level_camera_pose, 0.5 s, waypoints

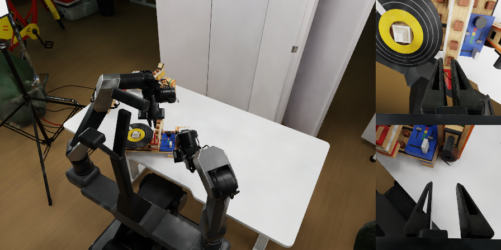R -18 909 788, -18 65 74, 97 0 23, 31. L -153 870 906, -3 99 10, 100 2 6, 13. Camera 1042, 0 69 72, 100 0 0
R496727447482565574597500523031 L462718477497599510600502506013

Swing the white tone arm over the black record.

R496727447482564574597500523029 L465717473502599517600498497013
